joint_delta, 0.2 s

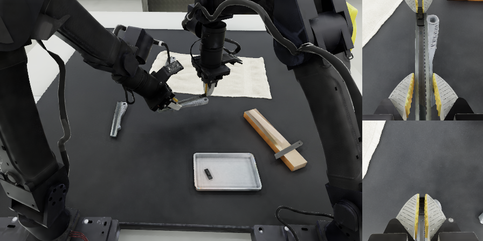R joints 31 134 116 -72 -1 92, 392 -34 84, -1 1 -100, -88 -47 0, 5. L joints -17 101 49 -5 27 34, 341 58 77, 31 -60 -74, -89 -46 0, 22. Camera -185 19 509, 73 3 -69, 4 -100 0

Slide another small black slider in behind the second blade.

R500500501500500500514 L500500500500500500478
